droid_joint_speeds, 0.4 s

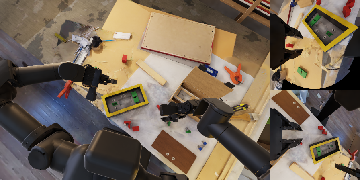R joints 26 -127 -22 -131 -51 11 51, 318 -152 140, -15 33 -93, 90 44 1, 35. L joints 58 111 52 -125 -32 -25 -49, 411 208 91, 35 -19 -92, 1 98 -19, 51. Camera 158 -38 957, 27 9 -96, 36 -93 1

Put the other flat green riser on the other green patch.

[0.00, 0.00, 0.00, 0.00, 0.00, 0.00, 0.00, 0.67, -0.11, -0.01, -0.01, 0.42, -0.24, -0.69, 0.32, 0.52]
